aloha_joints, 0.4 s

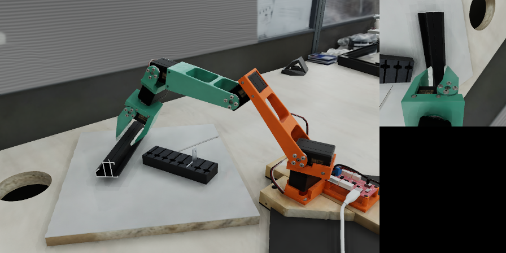R joints 16 36 -53 71 23, 273 -67 60, 47 -16 -87, 88 2 47, 17. Camera 53 400 298, 22 -88 -42, -97 -23 -1
[0.285, 0.632, -0.917, 1.232, 0.407, 0.19]

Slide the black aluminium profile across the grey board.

[0.473, 0.501, -0.696, 1.098, 0.360, 0.00]
